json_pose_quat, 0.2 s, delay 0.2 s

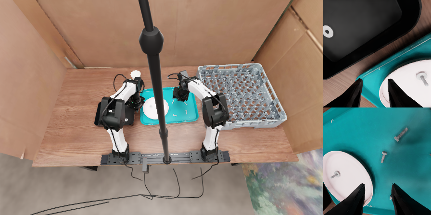R 379 -85 97, 17 32 -93, -21 -91 -35, 33. L 313 174 78, -8 0 -100, 82 -57 -6, 31. Camera -187 10 989, 49 0 -87, -2 -100 -2
{"right": {"position": [0.379, -0.085, 0.097], "rotation": [0.173, -0.976, 0.117, -0.066], "gripper": 0.033}, "left": {"position": [0.313, 0.174, 0.078], "rotation": [0.017, -0.885, -0.464, 0.034], "gripper": 0.031}}

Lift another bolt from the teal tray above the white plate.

{"right": {"position": [0.395, -0.092, 0.089], "rotation": [0.118, -0.966, 0.229, -0.036], "gripper": 0.034}, "left": {"position": [0.286, 0.229, 0.090], "rotation": [0.006, -0.896, -0.444, 0.012], "gripper": 0.032}}
